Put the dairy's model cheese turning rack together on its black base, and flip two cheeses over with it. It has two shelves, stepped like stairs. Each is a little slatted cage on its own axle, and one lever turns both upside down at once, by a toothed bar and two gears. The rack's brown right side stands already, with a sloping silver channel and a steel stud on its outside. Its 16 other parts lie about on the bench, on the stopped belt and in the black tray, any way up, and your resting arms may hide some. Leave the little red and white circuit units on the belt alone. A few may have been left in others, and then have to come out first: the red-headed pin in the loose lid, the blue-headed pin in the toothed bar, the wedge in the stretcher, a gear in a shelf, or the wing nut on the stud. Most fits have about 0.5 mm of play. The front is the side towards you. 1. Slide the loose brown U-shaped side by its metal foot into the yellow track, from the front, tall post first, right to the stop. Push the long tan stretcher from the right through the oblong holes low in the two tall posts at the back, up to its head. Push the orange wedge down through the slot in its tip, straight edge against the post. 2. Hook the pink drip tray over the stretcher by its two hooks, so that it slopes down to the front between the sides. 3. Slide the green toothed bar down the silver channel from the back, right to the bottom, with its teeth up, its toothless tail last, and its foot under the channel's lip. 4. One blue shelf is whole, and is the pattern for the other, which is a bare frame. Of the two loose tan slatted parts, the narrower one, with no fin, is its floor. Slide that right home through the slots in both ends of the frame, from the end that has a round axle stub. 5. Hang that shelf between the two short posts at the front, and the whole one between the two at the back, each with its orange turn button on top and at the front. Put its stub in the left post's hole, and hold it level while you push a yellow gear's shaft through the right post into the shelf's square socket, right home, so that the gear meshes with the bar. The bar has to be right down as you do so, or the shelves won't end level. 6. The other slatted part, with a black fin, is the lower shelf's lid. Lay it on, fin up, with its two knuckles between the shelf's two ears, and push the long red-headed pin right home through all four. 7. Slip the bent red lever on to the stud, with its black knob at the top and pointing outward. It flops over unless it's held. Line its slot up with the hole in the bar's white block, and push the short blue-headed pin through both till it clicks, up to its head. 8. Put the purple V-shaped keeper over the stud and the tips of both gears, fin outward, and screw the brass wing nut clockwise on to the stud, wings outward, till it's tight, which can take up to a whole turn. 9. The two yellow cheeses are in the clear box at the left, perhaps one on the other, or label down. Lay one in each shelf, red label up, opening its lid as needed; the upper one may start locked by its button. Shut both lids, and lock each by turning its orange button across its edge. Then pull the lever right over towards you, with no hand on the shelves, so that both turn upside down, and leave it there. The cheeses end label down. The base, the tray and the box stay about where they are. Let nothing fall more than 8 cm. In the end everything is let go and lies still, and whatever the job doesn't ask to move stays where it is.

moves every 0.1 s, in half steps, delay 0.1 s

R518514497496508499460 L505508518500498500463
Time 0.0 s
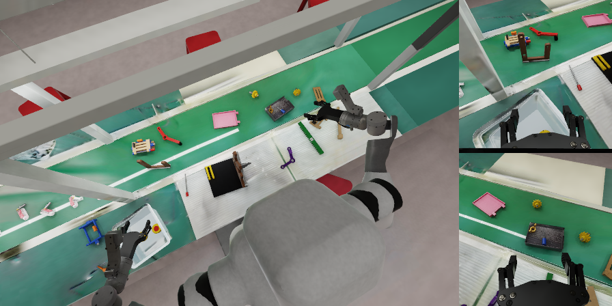C573 R590701362437555555565500576072e630684248 L413708244497559581600498505073e485678153

R536528492494516500460 L508514536500498500463
R563548486490530499467 L515522566502498501475e492506506
R581562482488538498486e481502446 L518528583503496503493e491514514
R592572474486544498495e472502443 L530536599501496503500
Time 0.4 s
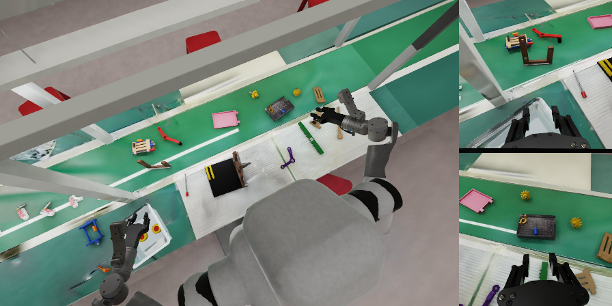C573 R600708361446558561576502565031e627685242 L414712252493559581600499509037e484680155

R601580471485548495500 L532540611502492501500
R603580472487548496500 L534542618504494499500
R605578472487548496500 L534544618504494499500
R606580470487550496500 L529552614504496499500
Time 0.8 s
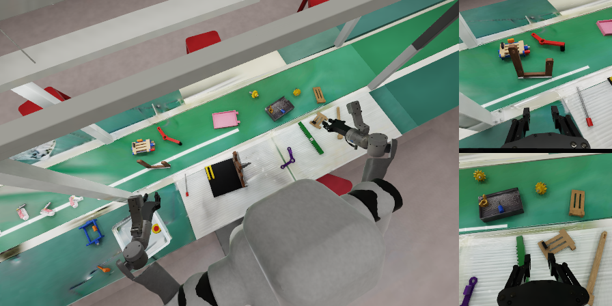C573 R621724356471566570594504535028e620687233 L419721274487558580599501515036e483687164

R601578473490550497500 L528552611507498498500
R587568477492544498500 L519552592509504499500
R576560480493538496500 L514550576513512500500
R555542486495528496500 L501544549510512501500
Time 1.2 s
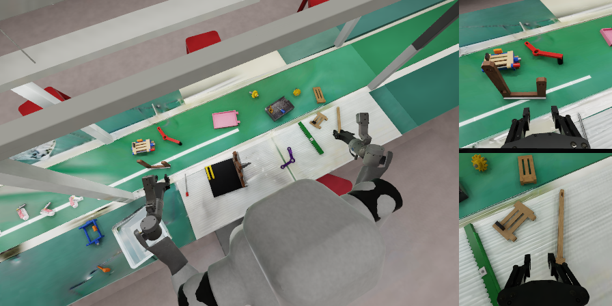C573 R641739350498571570600501502028e610690231 L423732294488554584599501514036e482695176

R537532489496520499500 L497536530506512500500
R518514495500510500500e500500500 L495518515503506499500
R504504499e508496496 L498506506
hold
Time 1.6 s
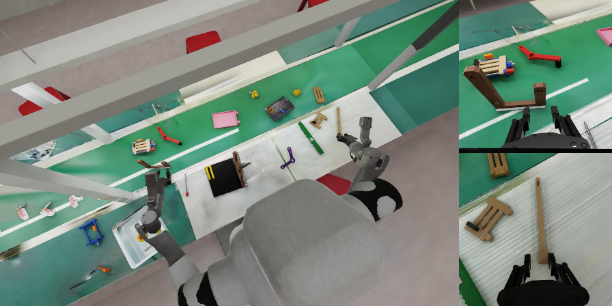C573 R648744349507572569599500490028e607692232 L423737300493550586600500508036e478696181

hold
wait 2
L500506508
L499512516
L499518529
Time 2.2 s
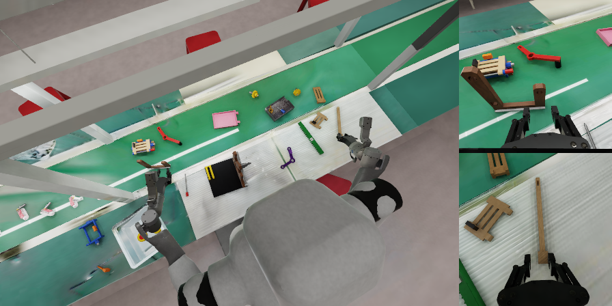C573 R648744349507572569600500490028e607692231 L423738301493550586600500508036e478697182

L499522535
L499520537
L497518535
L499512523
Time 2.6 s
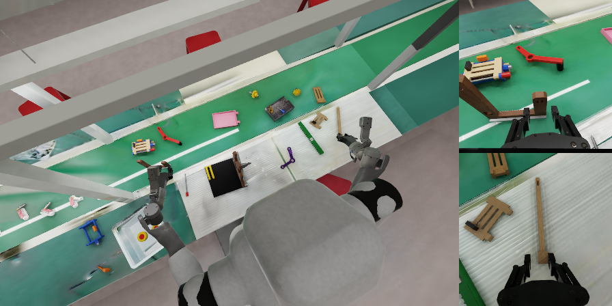C573 R648744349507572569600500490028e607692231 L422742307493550586600500508036e476698187

L500506513
L498502506500500500464
L499500502500500500464
L500500500499500502478
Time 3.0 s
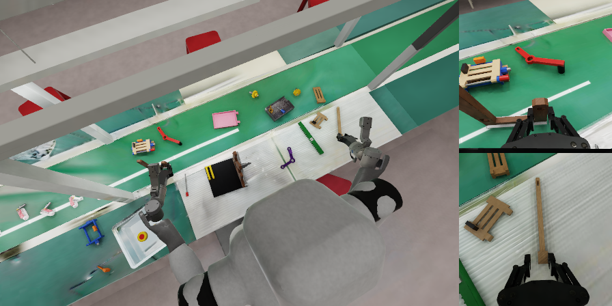C573 R648744349507572569600500490028e607692231 L422743310493550586600500508022e476699190

L500500500499500502479
L500500500500500500479
L500500500500500500479
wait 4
L500478500
L500458500
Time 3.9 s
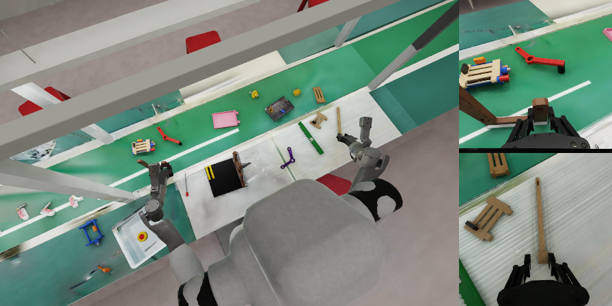C573 R648744349507572569600500490028e607692231 L423743310493551586600500508022e475698189

L523450486501516504490
L547458471498530506490
L576474453498546508490
L598482443497558510490
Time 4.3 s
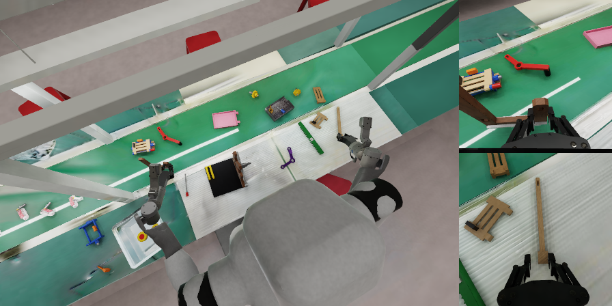C573 R648744349507572569600500490028e607692231 L430735306506551586600502492022e472696184

L603492432495562509490
L605492432496562505490
L604496428497562503490
L601498427499562502490
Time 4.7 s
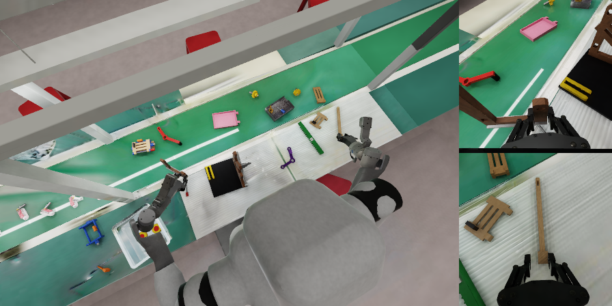C573 R648744349507572569600500490028e607692231 L452732293540553574586505449022e463689173

L602498423500562500490
L603498419501560498490e435452480
L601498419499556496490e434448483
L596504415497552495490
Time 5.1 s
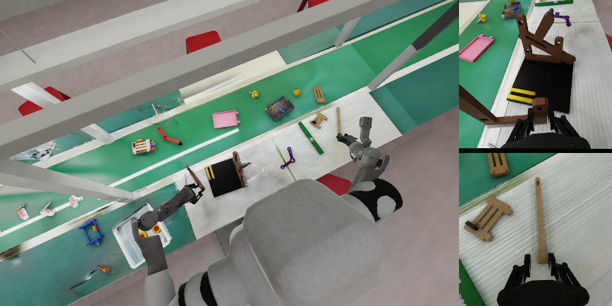C573 R648744349507572569600500490028e607692231 L473731277569552550556505417022e454682169

L580508433494538492490
L562514448492526491490e467478506
L534524473495514494490e462478509
L508538488497506501490
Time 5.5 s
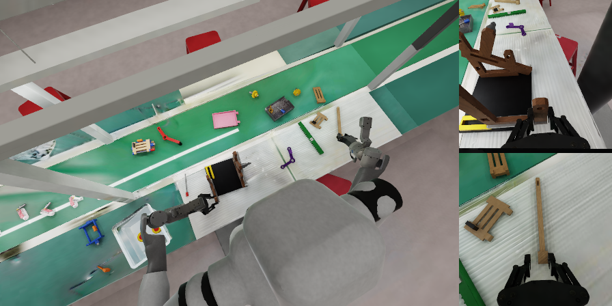C573 R648744349507572569600500490028e607692231 L488734265582549530534500406022e447677169

L499524497
L499506502e492496504
Le491494503
hold
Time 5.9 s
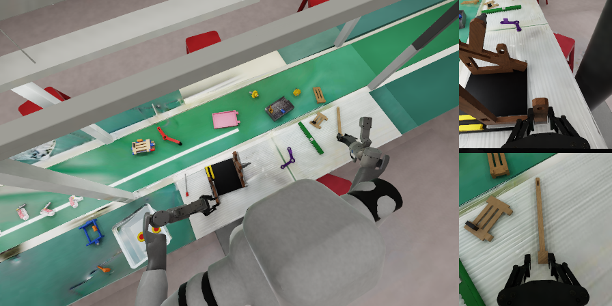C573 R648744349507572569600500490028e607692231 L489738264582550528533499406022e445676170

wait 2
L501500503
L503502503
L503504505e473484512
L503504505e466478514
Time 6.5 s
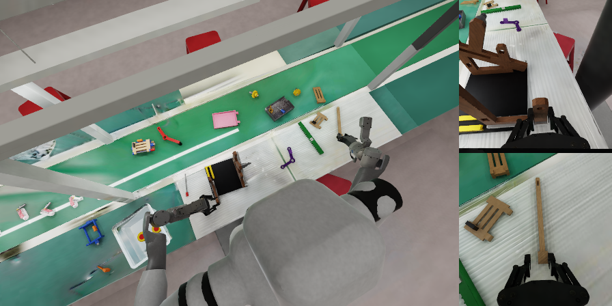C573 R648744349507572569600500490028e607692231 L489738265582550529533500406022e444675171

L501504498
hold
hold
hold
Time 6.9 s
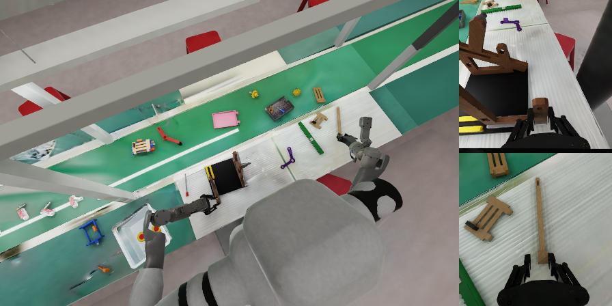C573 R648744349507572569600500490028e607692231 L489738265582550528533499406022e440673172

L499502502500502500509
L499506502
L499508504
L499506504e479486512
L499506504e475482513
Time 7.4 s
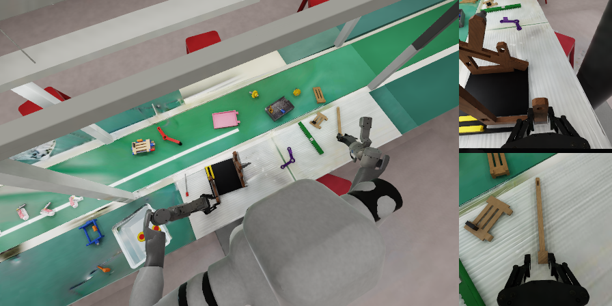C573 R648744349507572569600500490028e607692231 L489739266582550528532499405022e440673173

L496508501
L499504504
L498502508
L498502506e486492510
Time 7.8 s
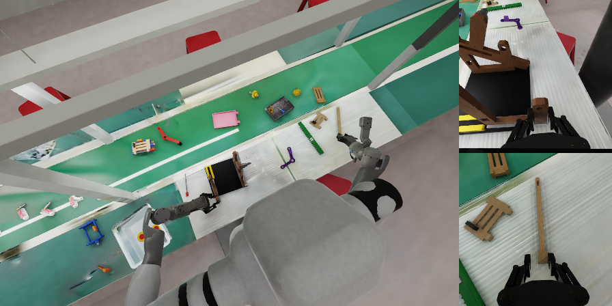C573 R648744349507572569600500490028e607692231 L489740267582550528532500405022e437671175

L498502506e484488512
L496502505
L498500508
L498500508
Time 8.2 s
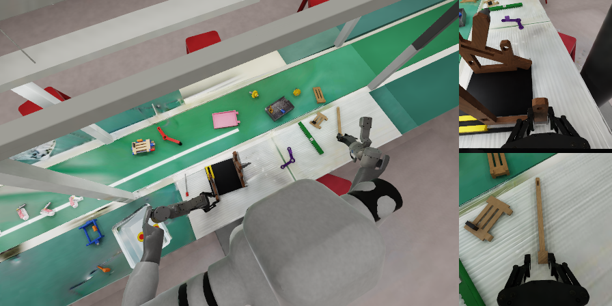C573 R648744349507572569600500490028e607692231 L488740268582550527532500405022e435671177

L498500508
L498502506e491494510
L499502504e489492507
hold
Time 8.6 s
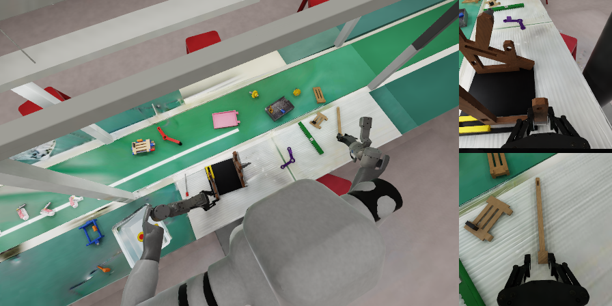C573 R648744349507572569600500490028e607692231 L488740269582550528532499405022e434671178

hold
hold
hold
L498500499498500499514
L498500499498500499506
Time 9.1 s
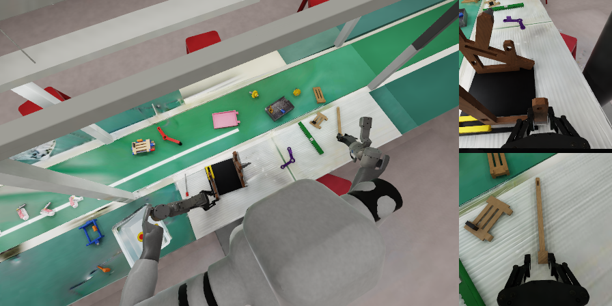C573 R648744349507572569600500490028e607692231 L488740269582550527532499405024e434670179

hold
hold
hold
hold
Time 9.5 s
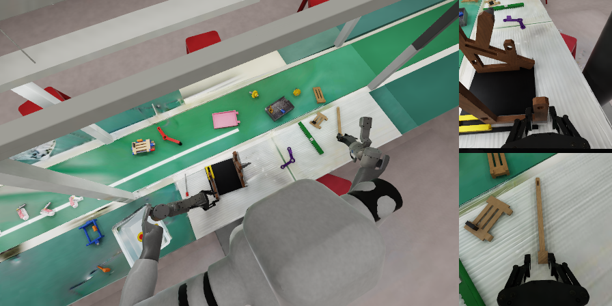C573 R648744349507572569600500490028e607692231 L488740269582550527532499405028e434670179

hold
L499500504
L498500508502500501500
L495500515
L493500521
L491500529
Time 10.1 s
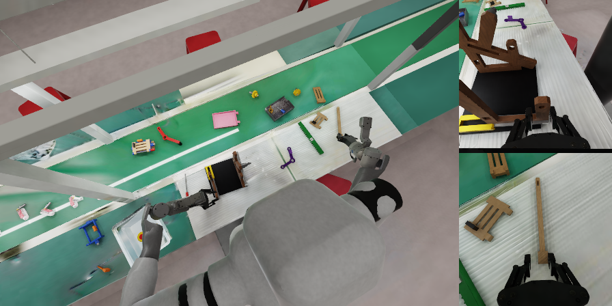C573 R648744349507572569600500490028e607692231 L487740271582550527532499405028e434671180

L490500532e491506529
L489500534e488502530
L487500534
L491500529
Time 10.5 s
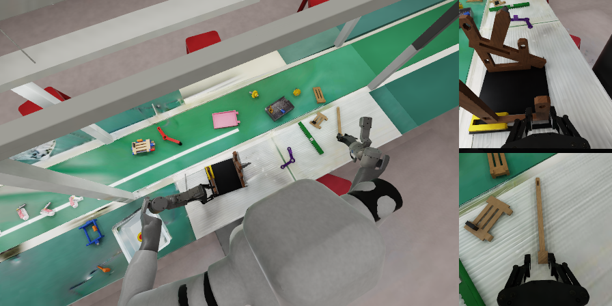C573 R648744349507572569600500490028e607692231 L485740277582550527532499405028e433673185

L492500525
L496500513
L498500506e492494504
Le493492502
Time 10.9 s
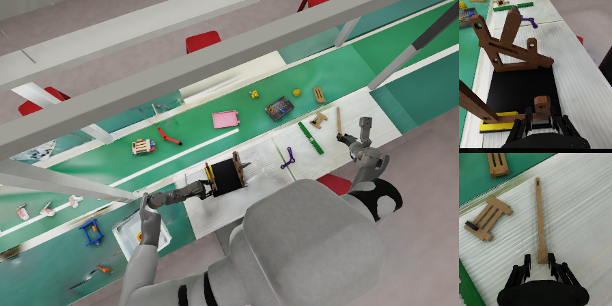C573 R648744349507572569600500490028e607692231 L484740281582550528532499405028e433675189

hold
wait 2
L499500502
L498500506
L498500508
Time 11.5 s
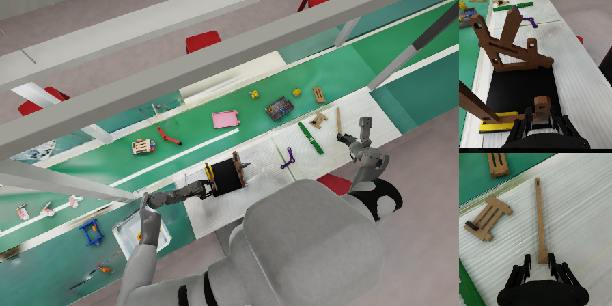C573 R648744349507572569600500490028e607692231 L484740281582550528532499405028e432674189

L500500508
L500500506e488490511
L498500506e486488510
L496502505
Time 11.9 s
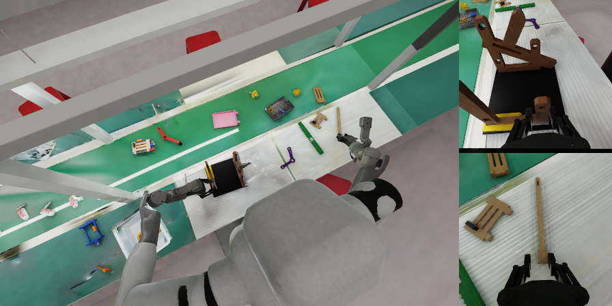C573 R648744349507572569600500490028e607692231 L483740283582550528532499405028e432673191

L498500508
L501500504
hold
hold
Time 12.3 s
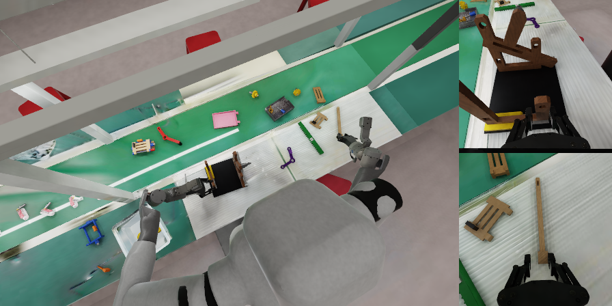C573 R648744349507572569600500490028e607692231 L483740283582550527532499405028e431673192

hold
hold
L500500500
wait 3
R502502480 L491494495
R504502461 L483488488
R506504456 L471480485
R506502460502500501500 L466476483
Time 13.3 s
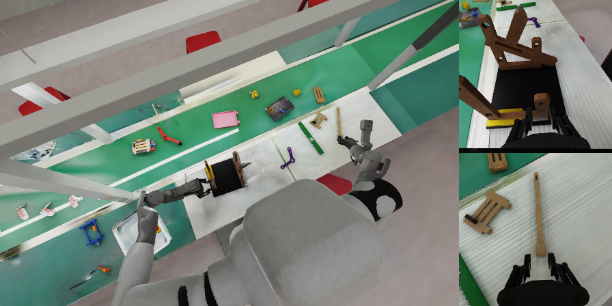C573 R648744344507572569600500490028e607690228 L480739282582550528533500405028e430671191

R503500478e511482472 L467480485
R501500490e519484481 L473484487e482470498
L486490491e485478502
L494500494
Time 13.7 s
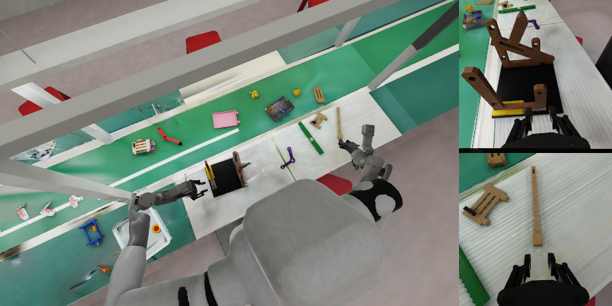C573 R649744340507572569599501490028e608688223 L474735280582550528533500405028e427667189

L503500497
L503500497
L503500497
L503500497
L503500497
L503500497
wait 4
R502508507
R502514515
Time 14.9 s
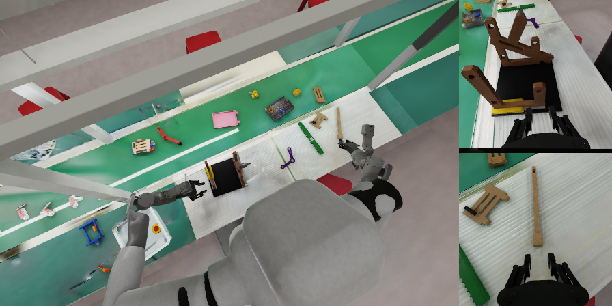C573 R649744340507572570600500490028e608688223 L474735280582550528532499405028e427666189

R501522523
R501528530
R501528530e520504523
R499526529e521502521
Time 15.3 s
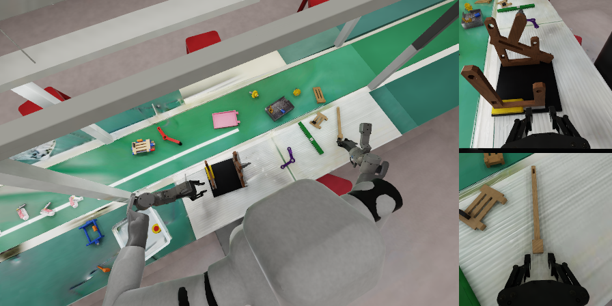C573 R649749345507571570599500490028e610689227 L474735280582550528532499405028e426666189

R500518519
R499510510
R498504506502500501472
R499502504502500501472
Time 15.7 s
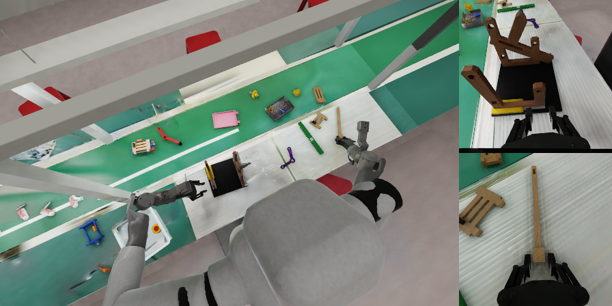C573 R650752348507571570600500490023e612689230 L474735280582550528532499405028e426666189

R497502501500500500484
R498502499500500500484
R498502499500500500484
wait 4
R500482500 L510494482499506510480
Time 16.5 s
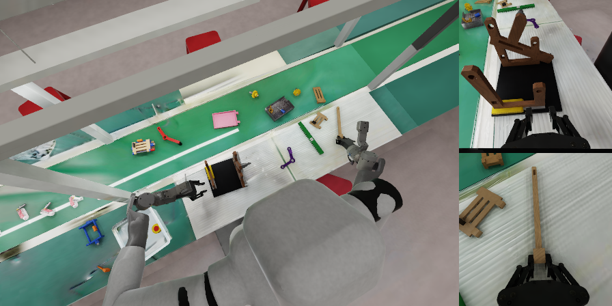C573 R650752348507571570600500491018e612689230 L474735280582550528532499405028e426665189

R500462500 L518490462498512518480
R484454499502488501490 L544484453499516531488
R465458497501474503490 L564482451498520541500
R445468495501456503490 L595480486498518547500
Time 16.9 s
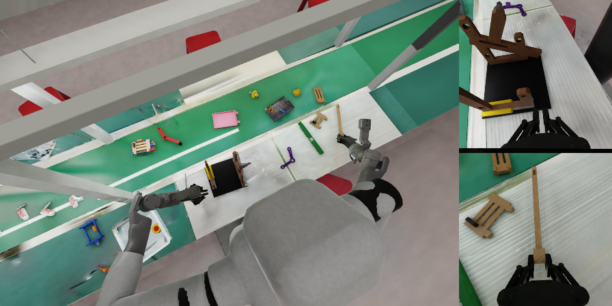C573 R646745348502571571600501497018e615688228 L479733273573565520524503403006e424661187

R428476496502444501490 L610488524499512556500
R423490491498440499490 L594504561505494550500
R422496488496440499490 L568524578509478545500
R420498487496440501490 L528542565511470539500
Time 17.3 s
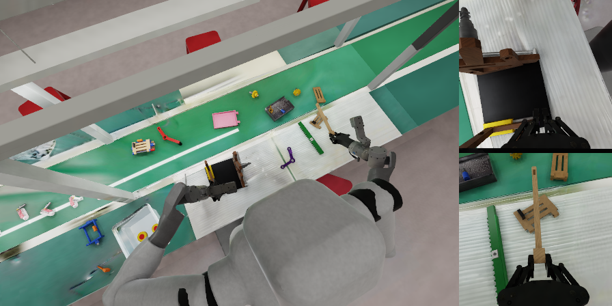C573 R631740348472570566593503536018e627680228 L495735279540590519522511403006e427669197

R418502489496440501490 L512542550514470529500
R418504489496440501490 L499550531509478519500
R415504490496440501490 L504552520503488509500
R412504493496440501490 L500548513501492504500
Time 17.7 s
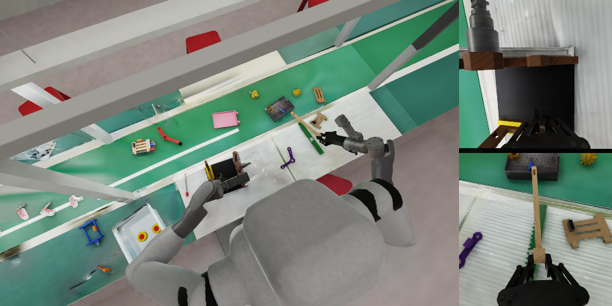C573 R613740345446571546569505573018e638675238 L496744290517593532536524410006e435680207

R410504493496440501490 L505542510e531528495
R406506491496440501490e532474598 L503526505e523520493
R402506490498440499490e525472606 L503510499
R400508483501438498490
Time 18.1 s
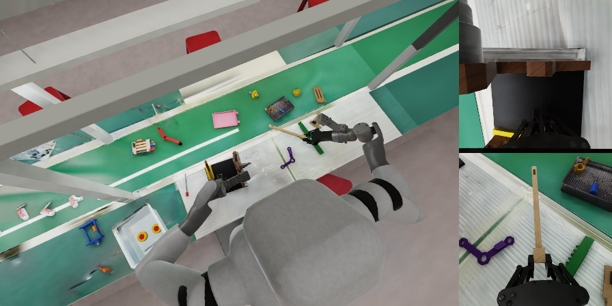C573 R593742342432571516531508595018e644671255 L497750291516593533537525411006e440684207

R393504481502438501490
R391498480506442502490e482494591
R391494480511444504490e478494583
R412498479512454502490 Le511510493
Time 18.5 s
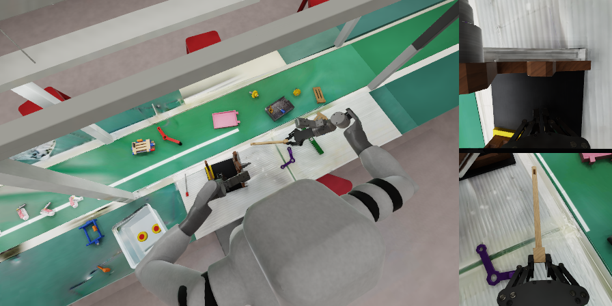C573 R571743337430571488488505599018e642670273 L497750291516593533537525411006e440684207

R424496480510466503490 Le513510492
R442494486505482504490
R455494490e501484523
R478496495e511478518
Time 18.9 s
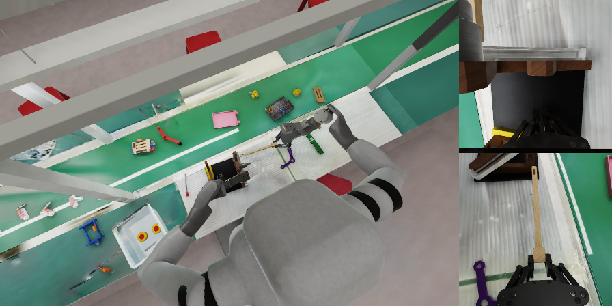C573 R557743333432570478468499595018e637672281 L497750291515593533538525411006e441685206

hold
hold
hold
hold
hold
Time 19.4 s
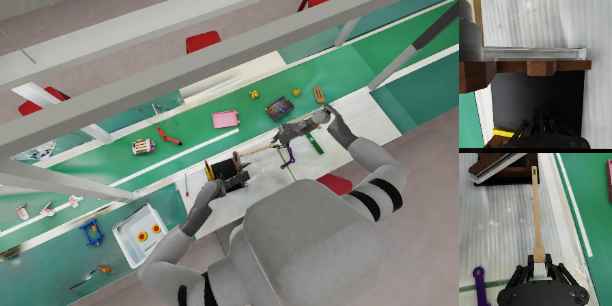C573 R555743332433570477467500595018e638670283 L497750291515593533538525411006e441685206

hold
hold
hold
L500504500
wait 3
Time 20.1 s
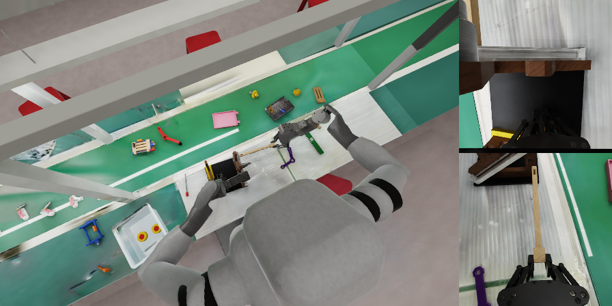C573 R556742333433570477468500595018e639670283 L497751291516593532538525411006e441686206

L499512502
L500516500
L501512498
L498512493
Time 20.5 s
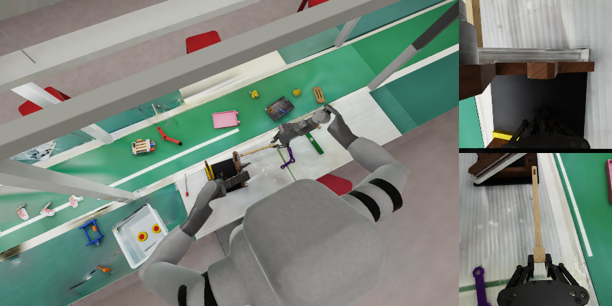C573 R556742333433570477468500595018e639670283 L497752292516593534538526411005e442686205

L498510493
L496510492
L496510492
L498510493
L498510493
L496510492
L496510492
L496510492
L496510492
L496510492
L496510492
L496510492
R499500496 L496510492
R496500492 L496510492
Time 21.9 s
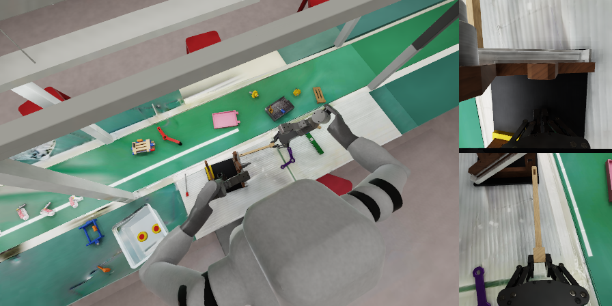C573 R555742333433570477468499595018e639670283 L497752292516593534538526411004e442686205

R499502491 L496510492
R499502489e513478511 L496510492
R499502489e515474511 L496510492
R503502490 L496510492
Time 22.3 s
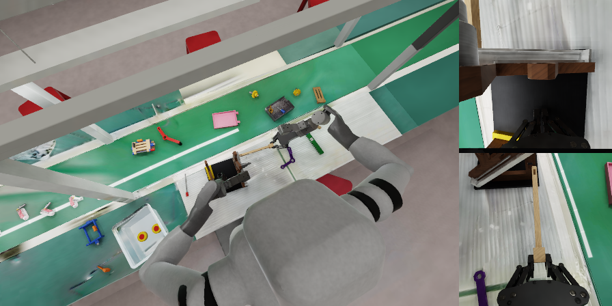C573 R555742331432570478468499595018e640668283 L497752292516593534538526411004e442686205

R500500494 L496510492
L496510492
L496510492
L496510492
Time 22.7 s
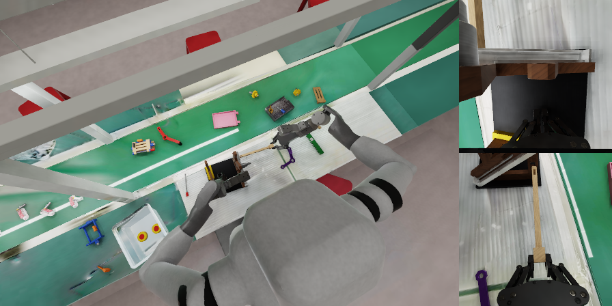C573 R555742331433570477468499595018e641666284 L497752292516593534538526411004e442686205

L496510492
L496510492
L496510492
L496510492
L496510492
R496500499500500500506 L496510492
R492502498 L496510492
R492502498 L496510492
R490500497 L496510492
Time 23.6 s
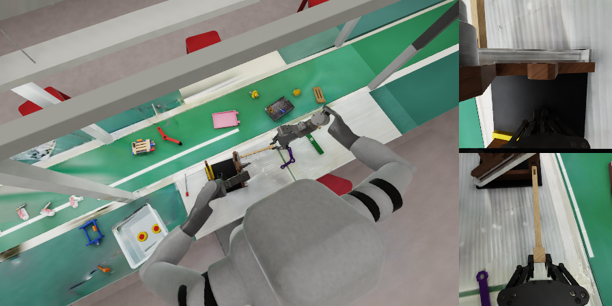C573 R554742330433571477468500595018e641666284 L497752292516593534538526411004e442686205

R488498498e503490511 L496510492
R490498499e502486513 L496510492
R494500498 L496510492
R490498499 L496510492
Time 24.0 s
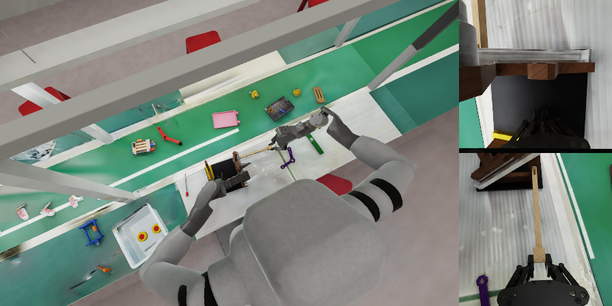C573 R552742329433570477468500595018e641665285 L497752292516593534538526411004e442686205

R490498499 L496510492
R490498499 L496510492
R488500498 L496510492
R488500498 L496510492
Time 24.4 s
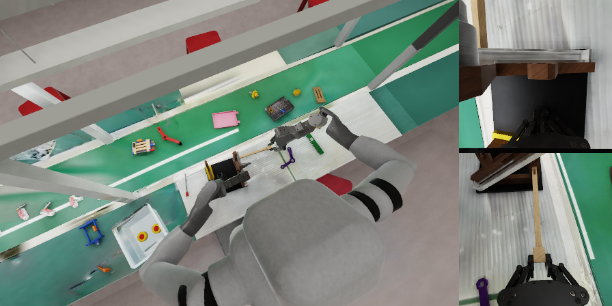C573 R551742329433571477468500595018e641665286 L497752292516593534538526411004e442686205

R494498500e500492508 L496510492
Re501490509 L496510492
L496510492
L496510492
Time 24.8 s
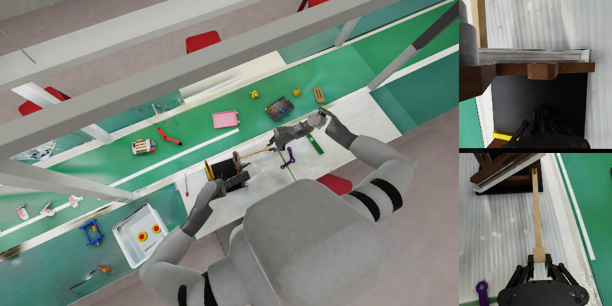C573 R550742329433571477468500595018e641665286 L497752292516593534538526411004e442686205

L496508492
L496508492
L496510492
L496510492
R488502498 L496508492
R477504495 L496508492
R469502490 L496508492
R472500489 L496508492
